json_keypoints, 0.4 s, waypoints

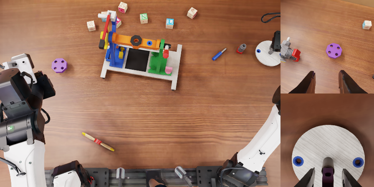R 468 -490 67, 25 -4 -97, -19 -98 0, 32. L 296 345 240, 76 23 -61, 30 -95 1, 29. Camera 37 35 886, 30 0 -95, -1 -100 -1
{"right": {"points": [437.2, -484.8, 182.8, 472.4, -464.7, 66.9, 462.7, -515.5, 66.7]}, "left": {"points": [205.3, 317.1, 313.5, 303.5, 321.6, 240.5, 288.8, 368.3, 240.0]}}

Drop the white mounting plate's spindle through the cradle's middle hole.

{"right": {"points": [437.3, -484.8, 186.2, 469.6, -480.3, 70.3, 465.8, -499.9, 70.2]}, "left": {"points": [205.3, 317.1, 313.6, 303.6, 321.0, 240.5, 288.6, 368.8, 240.0]}}
